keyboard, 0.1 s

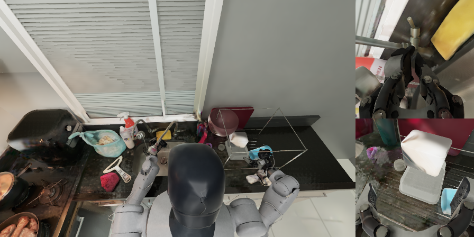R 479 890 426, -38 27 89, 92 -2 40, 121. L -188 983 596, -1 13 99, 56 82 -10, 0. Camera 1078, 0 77 63, 100 1 0

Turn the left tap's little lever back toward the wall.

L> d2 w2
